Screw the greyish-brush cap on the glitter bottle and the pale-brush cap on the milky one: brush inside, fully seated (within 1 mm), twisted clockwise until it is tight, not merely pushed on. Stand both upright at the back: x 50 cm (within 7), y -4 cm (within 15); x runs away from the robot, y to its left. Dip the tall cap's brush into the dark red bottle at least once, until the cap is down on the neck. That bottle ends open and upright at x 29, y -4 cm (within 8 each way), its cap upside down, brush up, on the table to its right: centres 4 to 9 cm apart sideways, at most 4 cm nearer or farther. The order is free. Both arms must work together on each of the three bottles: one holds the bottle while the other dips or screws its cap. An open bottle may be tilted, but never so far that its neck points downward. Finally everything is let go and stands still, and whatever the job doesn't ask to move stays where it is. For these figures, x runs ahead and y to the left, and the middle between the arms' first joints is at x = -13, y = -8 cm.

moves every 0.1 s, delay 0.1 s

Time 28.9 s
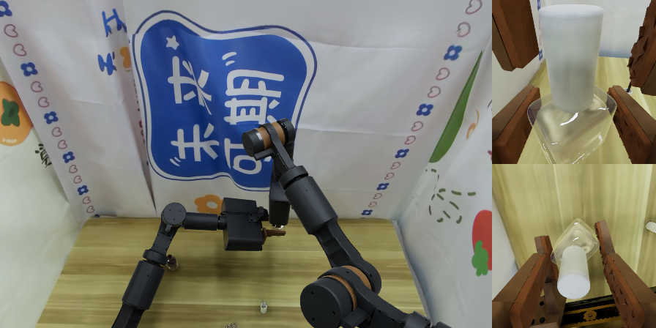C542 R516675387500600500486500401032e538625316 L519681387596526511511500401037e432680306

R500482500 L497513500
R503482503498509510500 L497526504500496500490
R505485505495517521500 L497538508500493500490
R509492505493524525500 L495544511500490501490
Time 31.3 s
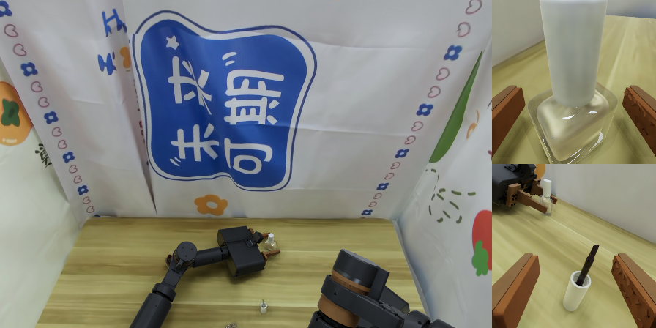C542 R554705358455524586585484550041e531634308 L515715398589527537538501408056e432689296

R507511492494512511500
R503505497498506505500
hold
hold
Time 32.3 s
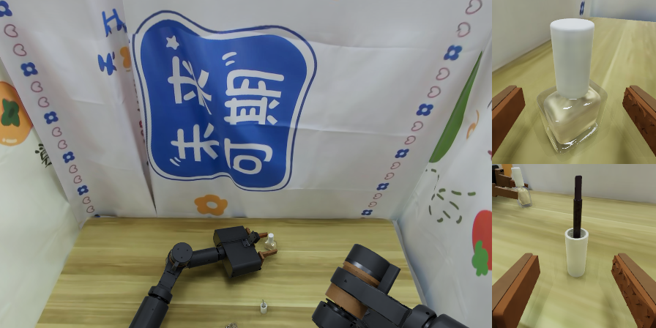C542 R555712358466525591594501535041e534634311 L511712396589527537538500408056e432691293

R494505514500499500492 L465480480495497511500
R495503511500499500492 L463478475491494518500
R497502509500500500493 L457481473491489517500
R497502507 L453484473493485515500
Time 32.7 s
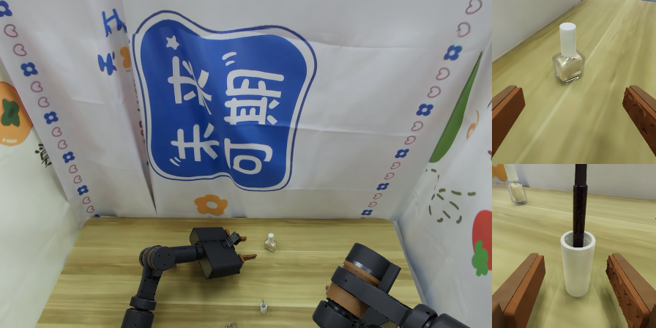C542 R553715364466526590594501535033e534634311 L492703385576551541547500412056e433696283

R498501504501500500467 L449492475495482508500
R500500501501500500468 L445497478499479501500
R500500500500500500478 L443504481503478497500
R500499500500500500485 L443508483506478494500
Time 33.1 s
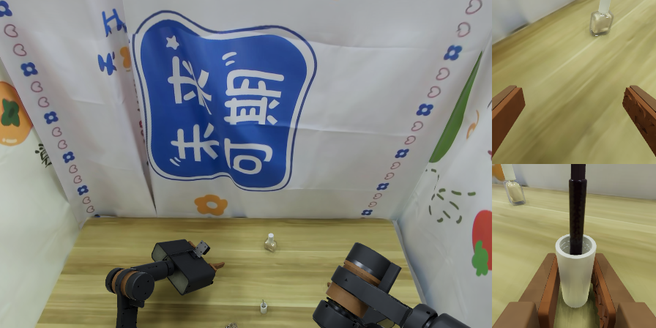C542 R553715365466525590594501535016e534634311 L467701376557555561572502431056e437700266

R500499500500500500485 L444513486509478492500
R500500501500500500485 L447515490511478491500
L454518494511481493500e489504446
L461518498512485495500e483504457
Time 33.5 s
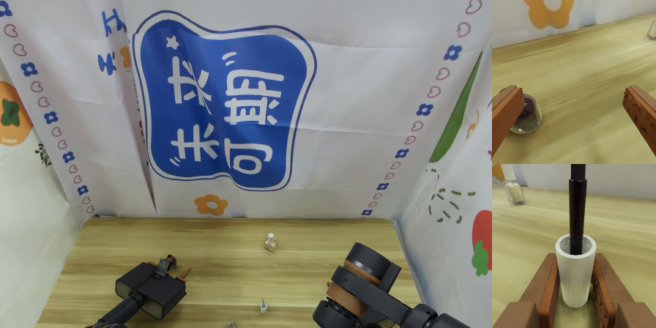C542 R553715365466525590594501535016e534634311 L447703374541538583589501455056e437702245

L477515502508491497500
L490513505503495498500
L497505504
hold
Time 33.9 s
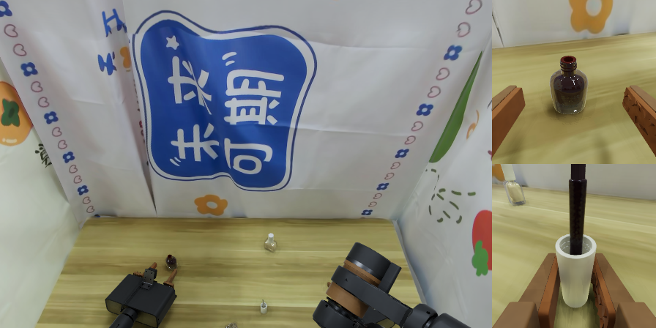C542 R553715365466525590594501535016e534633311 L438709375532526591595500467056e433703235

hold
hold
R500496500 L500505505500502500500
R500493500 L500510509500503500500
R497490501504497495490 L501509513
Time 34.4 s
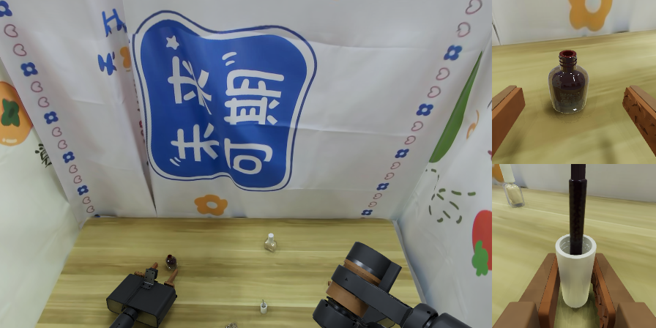C542 R553714365466525591594500535016e533633311 L438711377534526590594500465056e431704237

R494487502508493490490 L504506516500501501500
R490486502513489485490 L505503515500501500494
R487485503518487482490 L505502514501500500494
R486486504519487481490 L504502511501500500494
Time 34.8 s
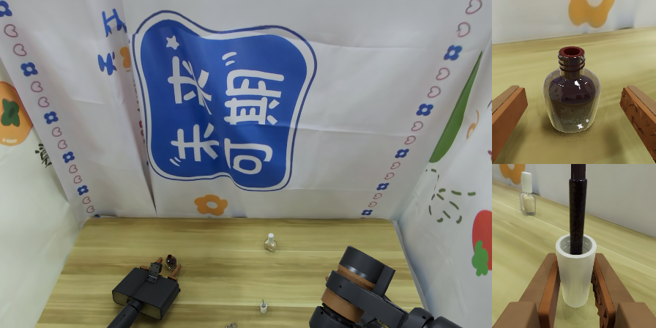C542 R550708366459518589586477545016e532634309 L440713382534526590593500464052e428706241

R486486503520487480490 L503502508
R486485503522487480490 L502501505500500500460
R487485504523488480490 L500500502500500500460
R486485504523489481490 L500500500500500500462
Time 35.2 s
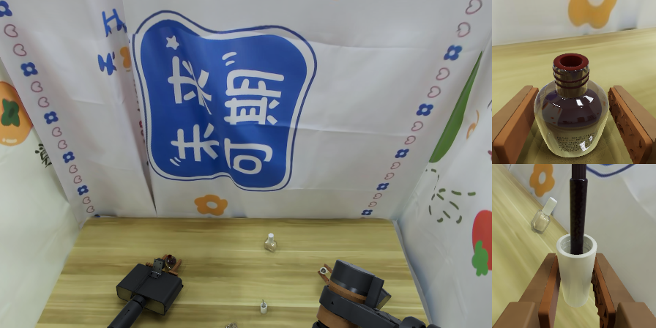C542 R544701368445504583563437545016e531641306 L441714385535526590593501464036e428706244

R486484503524489481490e504507501 L500500500500500500468
R486484503525490482490e504506502 L500500500500500500468
R487483504525492483490 L500500500500500500468
R487482503526492483490
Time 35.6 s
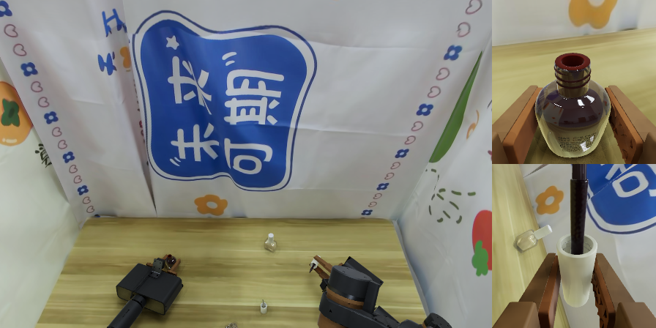C542 R538693370432493573534409522016e532645305 L441714385534526590593501464033e428706244

R486482503527492484490
R486482503527493486490 L502493500
R486481503528493486490 L503487500500501500490
R486480503529494486490 L522484497500508500490
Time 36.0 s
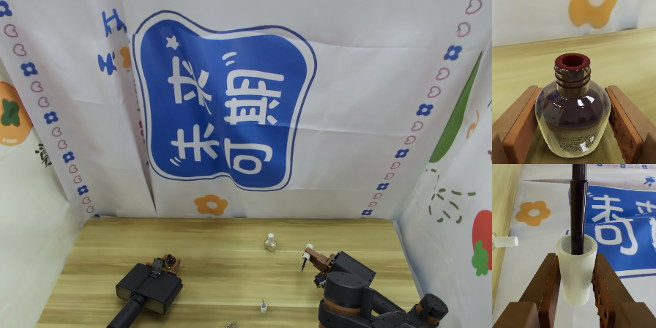C542 R532685371421483559509402483016e533648305 L441713385535527590593501464033e429706245

R486480502529495488490 L540483495500514500490
R486479502529495489490 L550482493500516500490
R486479502529495489490e505499505 L555481492500516500490
R486478502530496490490e505499506 L556480493501515499490e493502518
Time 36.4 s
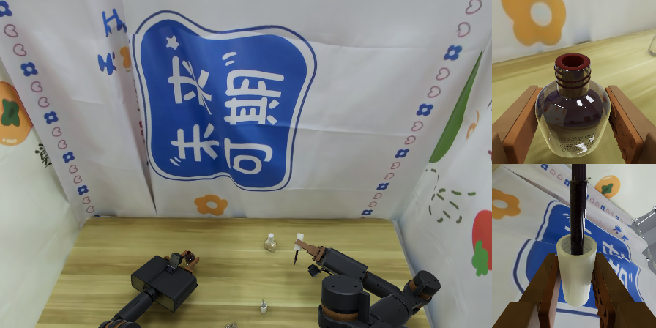C542 R525676372413476542494419441016e535651305 L459705382552527581584500446033e427707249

R487476503531496492490 L556481493501514500490e495501520
R487476502531496492490 L557482492500514501490
R487476502531496493490 L557480492500513500490
R487476501530496494490 L556479493501511499490
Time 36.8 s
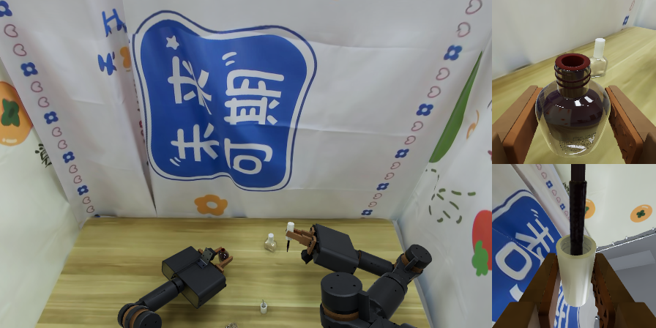C542 R519665373407472524489458410016e537650307 L484698379568527568570501429033e427706257

R488477501528496494490 L557479493501509500490
R489485501522496495490 L552480494500507500490
R490493500516497497490 L547480495500506499490
R491505500508499499490 L532485498500504500490e511492511
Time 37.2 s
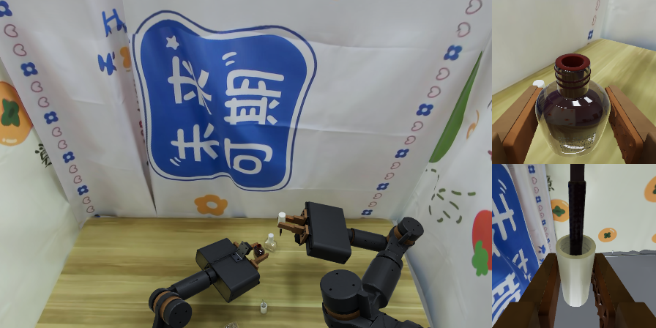C542 R514657373404474508493496400016e539650309 L507689375577527558560500420033e436702264

R492514500 L518490500e506495508
R494513500 L508495500
R496509500 L502499500
R498505500
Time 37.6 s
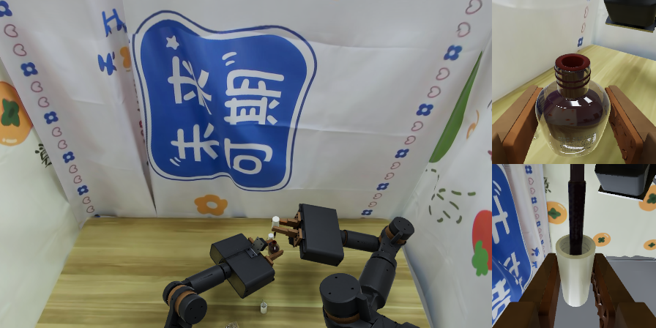C542 R511661373404474506494500400016e540652309 L514686375578527556558501419033e439700267

hold
hold
hold
R501503500
R501507501
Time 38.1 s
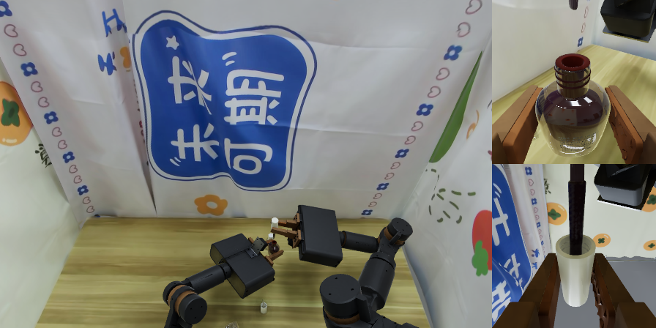C542 R511662373404474506494500400016e540653309 L515686375578527556558501419033e439700267

R501505501
hold
hold
hold
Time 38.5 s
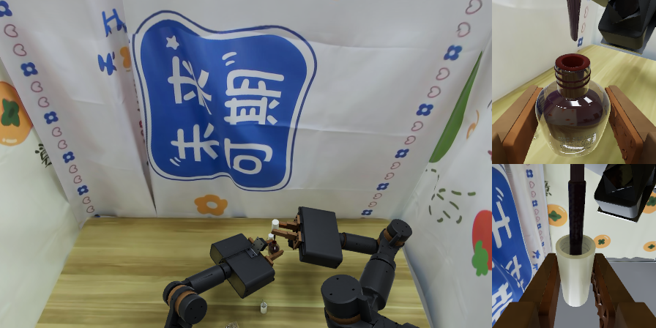C542 R511664374404474506494500400016e541654309 L515686375578527556558501419033e439700267

R499501500
R499502501
R500503501
R500504500
R500505500
R500505500
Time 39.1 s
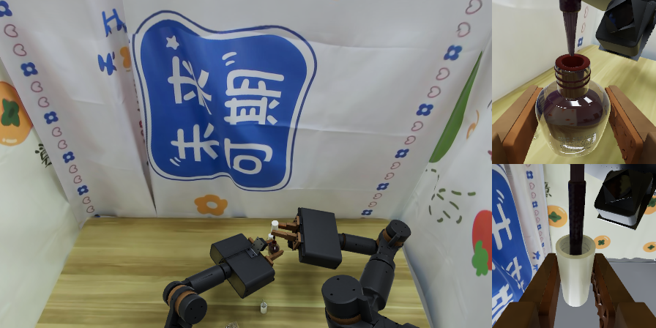C542 R511665374404474506494500400016e541655309 L515686375578527556558501419033e439700267

R500506500
R500507500
R500504500
hold
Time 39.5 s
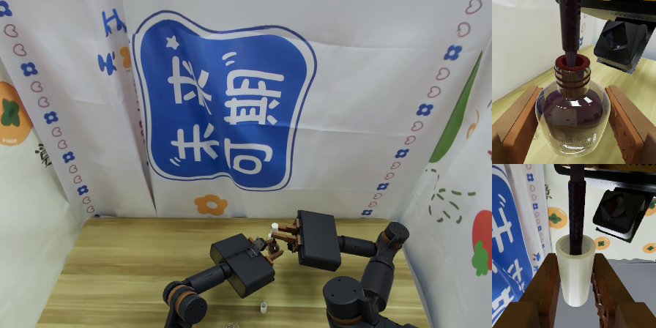C542 R511667374404474506494500400016e542656309 L515686375578527556558501419033e439700267

hold
hold
R500506500
R500511500
R500516500
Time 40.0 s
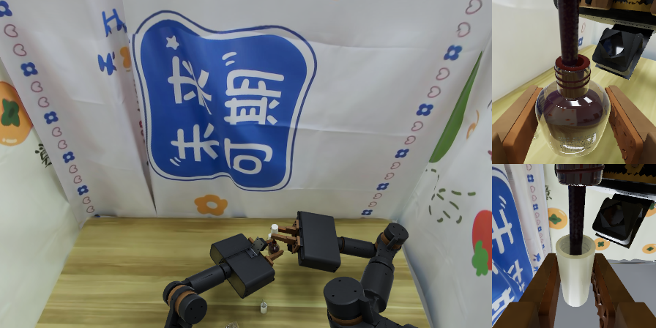C542 R511669374404474506494500400016e543657309 L515686375578527556558501419033e439700267

R500518500
R501517500
R501515500
R500510500
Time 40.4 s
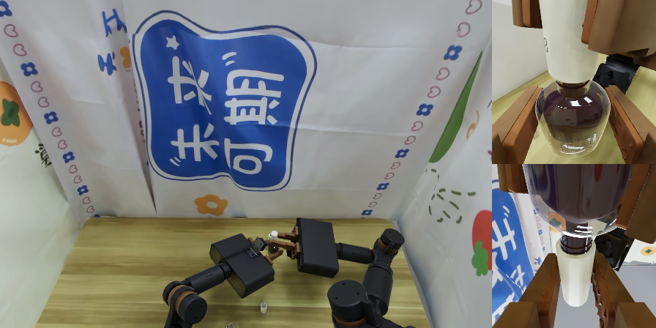C542 R511676374404473506494500400016e546661309 L514687375578527556558500419033e439700267

R500506500
R500504500
hold
hold
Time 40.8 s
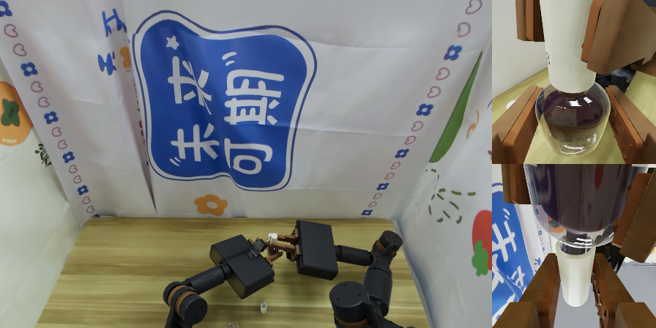C542 R511677374404473505494501400016e547662309 L514688375578528556558500419033e439700266

hold
R500495500 L500501500
R500489500 L500503500
R500483500 L501506500
R500478500 L500510500
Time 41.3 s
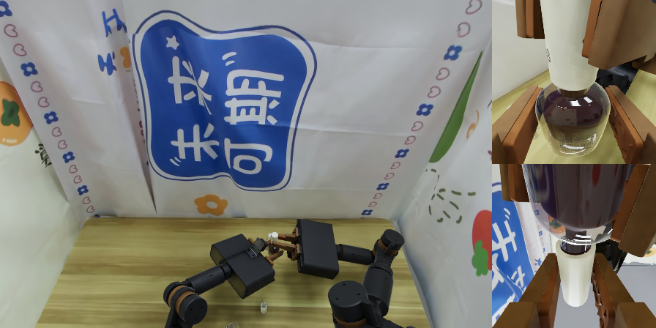C542 R511675374404474506494500400016e545660309 L515687375578527556558500419033e439700266

R500477500 L500511500
R499478500 L500510500
R499485500497499499490 L495510498499500501490
R500492500495499498490 L490511496498499502490
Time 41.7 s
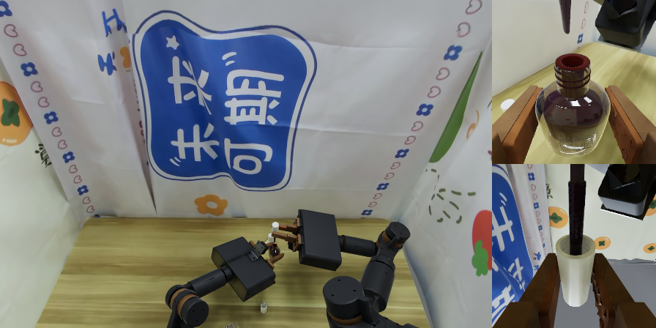C542 R511666374404474506494499400016e542655309 L515691375578527556558500419033e437701265

R497504498481496496490 L481511494497497502490
R494513496467493494490 L474511492497497502490
R493517496461493493490 L471512491498498501490
R492520496457494492490 L471512491499498500490
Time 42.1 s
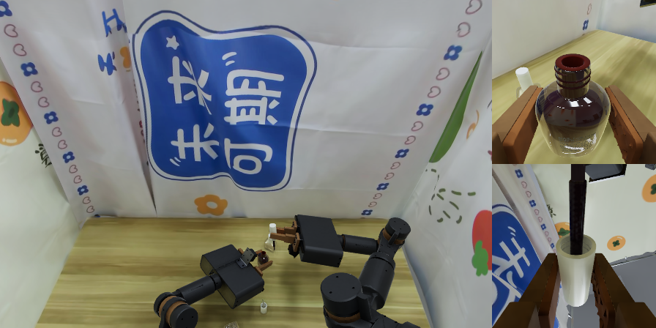C542 R509670373401486506501455411016e539651309 L504696372575531558561499421033e433704260

R491521495456495492490 L472514491
R491520495456496493490 L472514491501499500490
R490521495456498493490 L471515492
R490522495456499493490 L472517492501500499490
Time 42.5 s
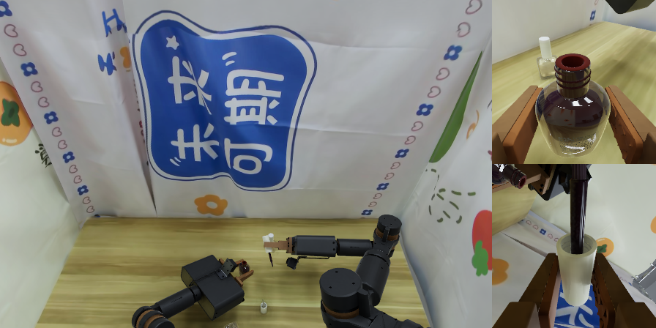C542 R506679371400500505498411454016e537648309 L494701369575530559562499422033e425707255

R490521494456500493490 L473518493502500499490e464510487
R491522494456501493490 L474520493502500499490
R490523495456502493490 L482521494
R490523495457502493490 L489522497501500500490
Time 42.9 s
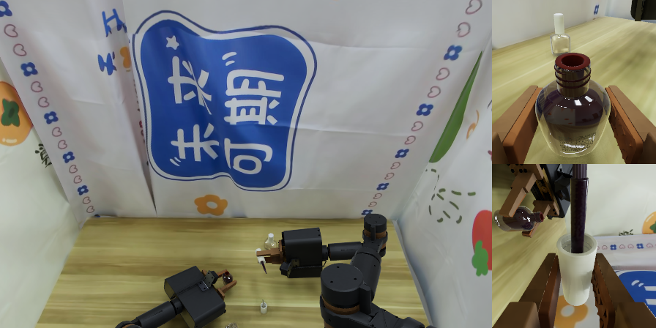C542 R501689368401513501487403523016e536645309 L483708366575527560562500422033e412711251

R490522494457503493490 L496516499
R491523494457504493490 L499511499
R491524494458504493490 L500507499
R491525494458504493490e512500510 L500505500
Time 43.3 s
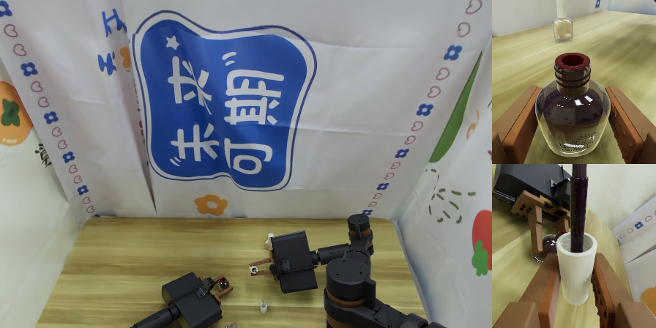C542 R497700366403522494482442579016e538644311 L481713365576526560562501422033e407712249

R491523495462503493490e514502511 L499503500
R492521496466503494490
R496520497479502497490
R499517498491500499490
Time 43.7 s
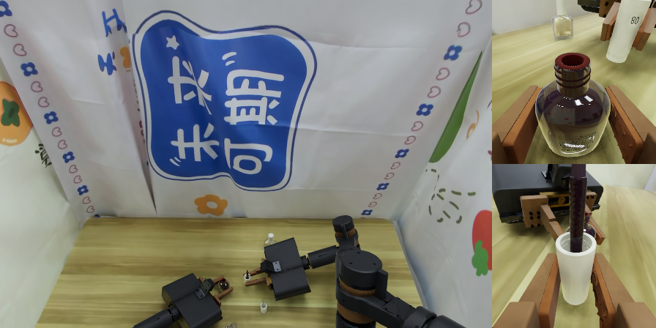C542 R493710364404526485483494598016e543645315 L481714365576526560562501422033e406712249

R500513499496500499490
R500509500
R500505500
R500504499
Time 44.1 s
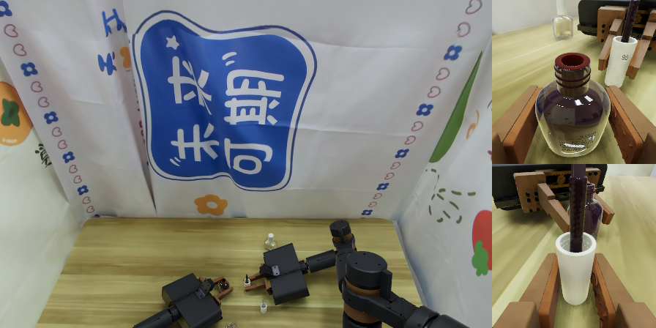C542 R493715364405526484483500599016e547649316 L481714365576526560562501422033e406712249

R500502500
hold
hold
hold
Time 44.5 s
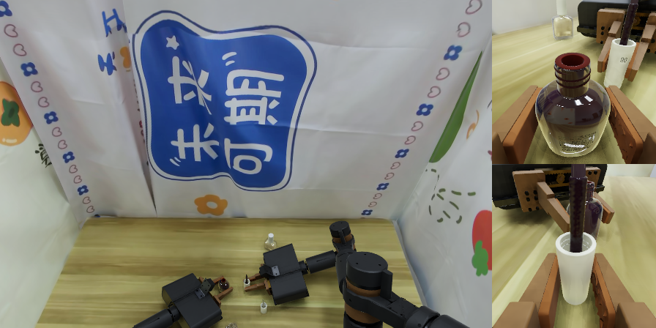C542 R493715364405525484483500599016e547649316 L481714365576526560562501422033e406712249

R500500500500500500520 L500499500500500500520
R500499500500500500520 L500499500500500500520
R500499500500500500515 L500499500500500500516
L501498500
R507495501 L495495496
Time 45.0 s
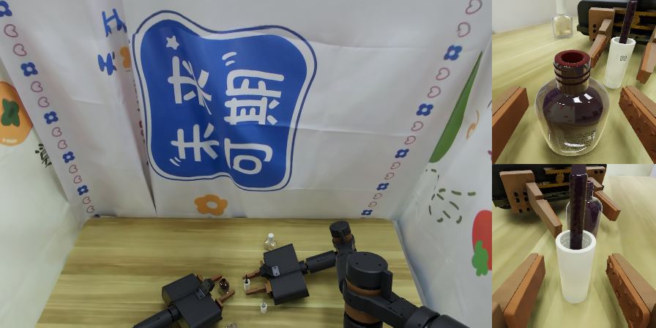C542 R493716364405525484484500599035e547649316 L481714365576526560562501421052e406712248

R515491502 L489492491
R528489502 L482489482500501500500
R539488499 L477485474500503500500
R538494481500500500505 L484489458499510501500
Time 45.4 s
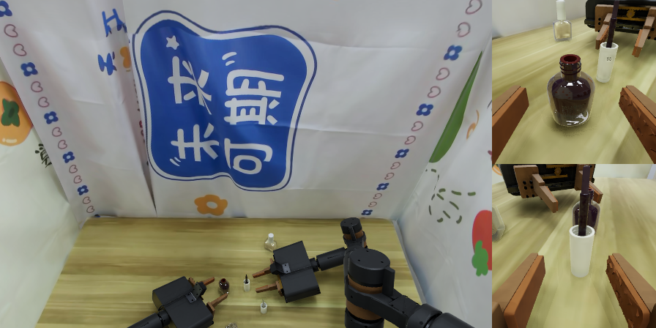C542 R502712364405525484483500599035e547648317 L475710360577526559561501421052e401712244

R534501463500499500505 L492493444500516501500
R519502469 L503500445500513500500
R506501481 L512506450500508500500
R501500491 L514506467500503500500
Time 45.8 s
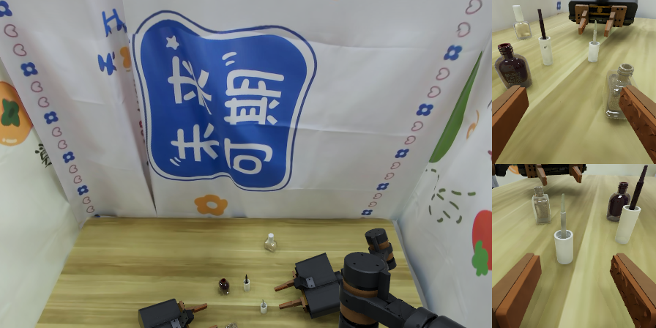C542 R514712352405526483482500598040e544648315 L473708338586526544546501411052e387711237

R500500498 L512506485
L507502494e502499495
L502500498e496500500
hold
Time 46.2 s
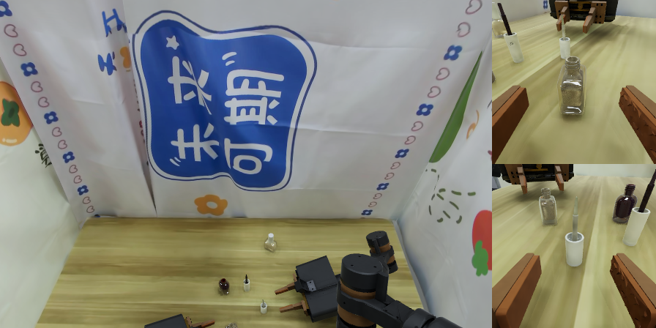C542 R514711350405526483482500598040e543648314 L477710331586526543544501410052e388711230

hold
hold
R494504498 L505505503
R488508497 L509511506
R485508496 L513510508
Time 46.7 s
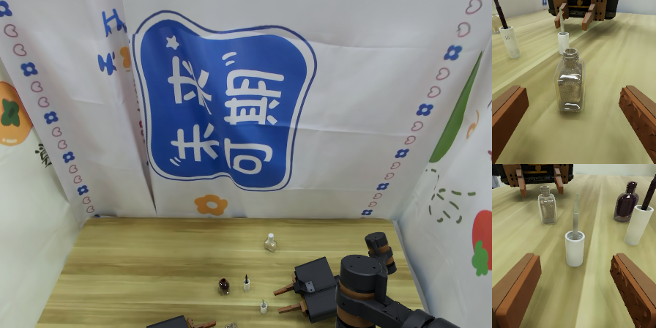C542 R513713350405526483482500598040e543648313 L478712332586527543544501410052e388711231

R483507496 L516507509
R485506496500500500494 L515504508500500499491
R488504497500500500494 L513503507500500499491
R491502498500499500493 L511502506500500500493
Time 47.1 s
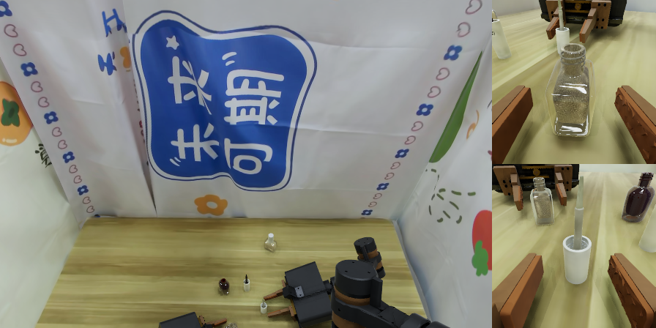C542 R506716349405526483482500598036e540649311 L485715335586527543544500410046e392712234

R492502498500499500495 L509502504500500500495
R496502499500500500467 L505501502500500500460
R499500499500500500469 L501500501500500500460
R500500500500500500478 L500499501500500500469
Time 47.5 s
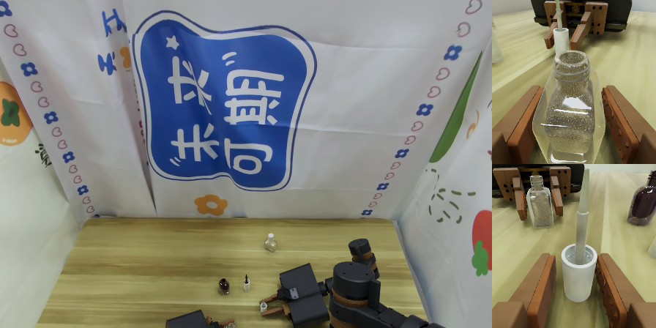C542 R504716348405526482482500598015e539649310 L488716337586526543544500410024e395712235

R500500500500500500486 L500499500500500500476
R500500500500500500486 L500499500500500500476
R500500500500500500486 L500500500500500500476
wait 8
R501493501501500500490 L500494500
R502485502503500501490 L501488500
R510477512520499504490 L508482502498498505490
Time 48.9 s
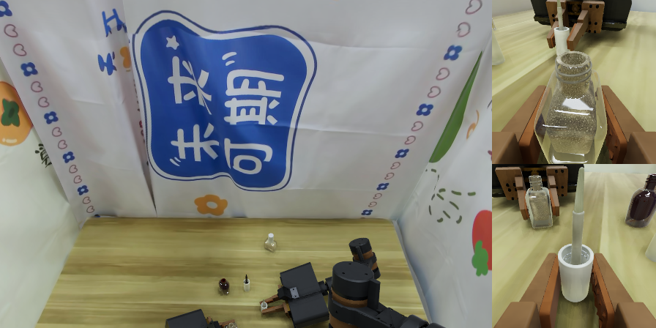C542 R504715348405526483482499598015e539648310 L488714336586527543544500410024e398712236

R517472522536498507490 L514478504495496509490
R519469526542497508490 L524467512493495511490
R519468526546496508490 L530463517492496513490
R518469526547496507490 L533459526495498510490
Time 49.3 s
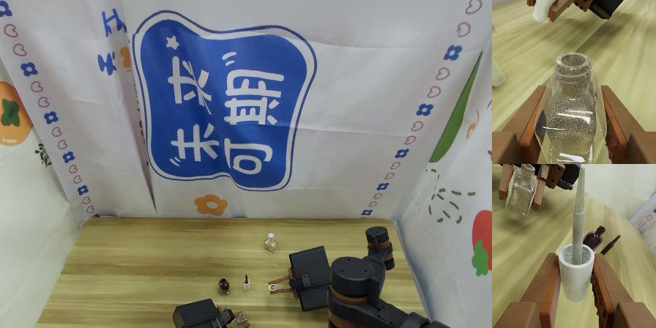C542 R510702357403522492481444581015e539645311 L495705339578546544549500413024e418709243

R515469525547496507490 L533461534496501509490
R513469524548496507490 L529466542498505504490
R512469523548497507490 L526469547501508500490
R510469522548498507490 L520477550503510496490
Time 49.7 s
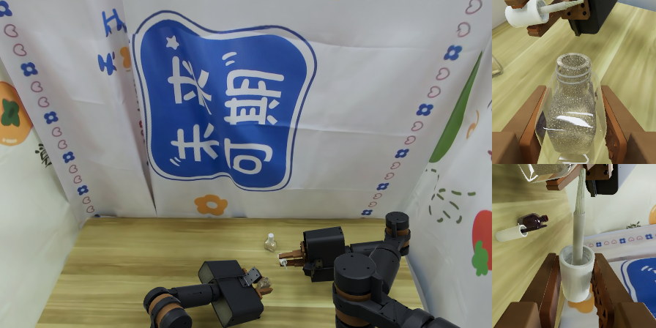C542 R517686369401512501488401508015e543645315 L509690357575556536544500410024e436699272

R508469522548498508490 L517481552505513491490
R506469520548499508490 L511489550505514489490
R505470519548501508490 L508492547504514487490
R502470519547502509490 L505494540503512488490
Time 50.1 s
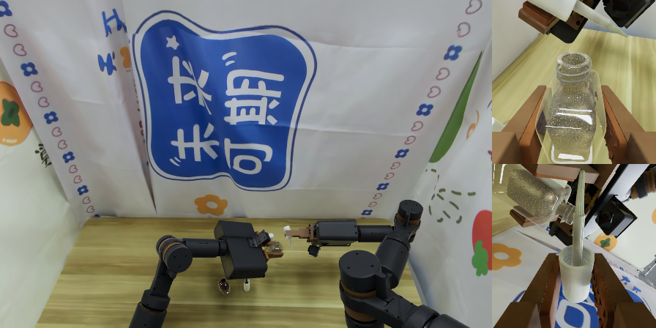C542 R520671378400497504500423436015e548647317 L517685377590539520522500402024e433690294

R500470518547502509490 L504495534503510489490
R497471516545503510490 L504496522502506493490
R495472515543504512490 L504495512500503496490
R492487509529503509490 L503497505
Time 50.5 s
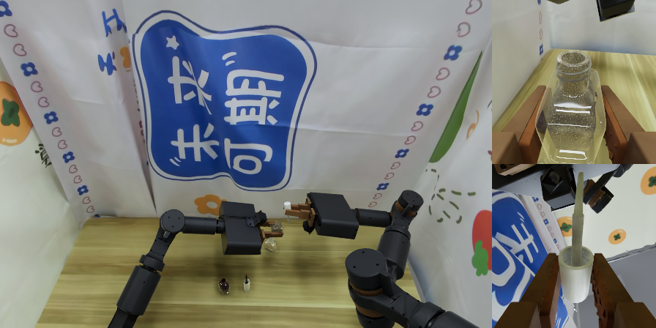C542 R519659385402481502503477403015e553649320 L518683386595528512512500401024e428683306

R490502504516502505490 L500499502
R491510502508501503490
R493516500
R496510500
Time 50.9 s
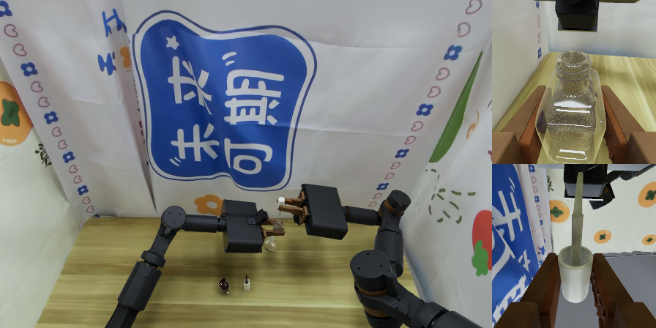C542 R515660387403474499501501400015e557652321 L519683387596527510511500401024e428682307

R499502500
hold
hold
R502502500
R504504500
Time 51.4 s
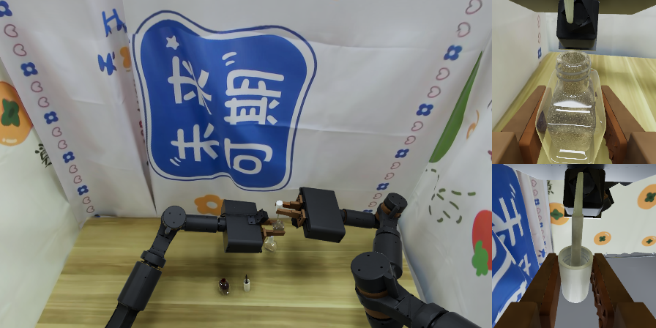C542 R515662387403474499501500400015e558653321 L519683387596527510511500401024e428682307

R503505500
R501506500
R500506500
R500506499
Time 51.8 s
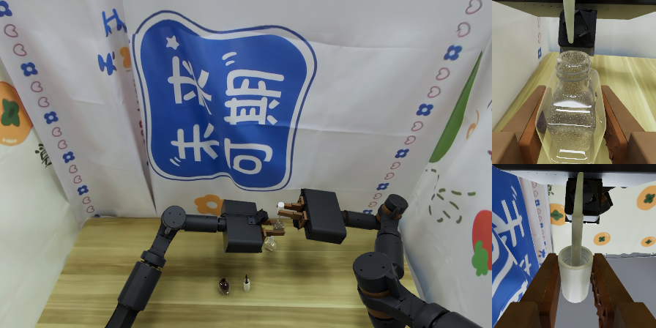C542 R515663387403474499501500400015e559654321 L519683387596526510511500401024e428682307

R500506500
R500507500
R500504500
hold
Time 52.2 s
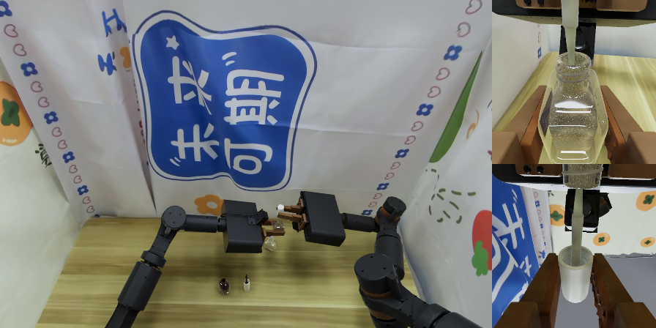C542 R515666387404474499501500400015e560655321 L519683387596527510511500401023e428682307

hold
hold
R500504500
R500508500
R499510499
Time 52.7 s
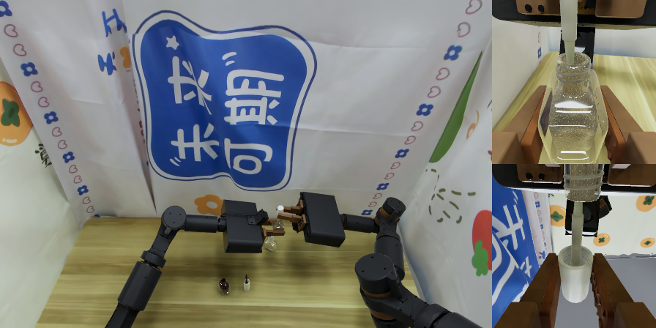C542 R515667387404474499501501400015e561656321 L519683387596527510511500401023e428682307

R499512499
R499512500
R500510500
R501506500500500500508
